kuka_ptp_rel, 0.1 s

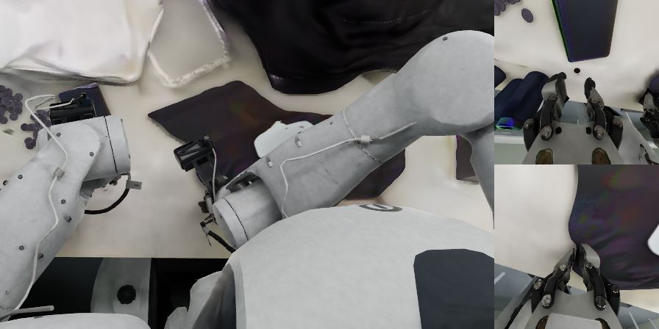R joints 3 -108 -54 -100 88 45 -24, 200 40 24, 23 5 -97, 47 -88 7, 9. L joints 96 -54 -69 -117 59 44 -86, 221 258 52, 0 0 -100, 24 -97 0, 31. Camera 110 203 858, 17 -26 -95, -3 -96 26

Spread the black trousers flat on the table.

R: GRIP(30.4)
L: GRIP(30.8)
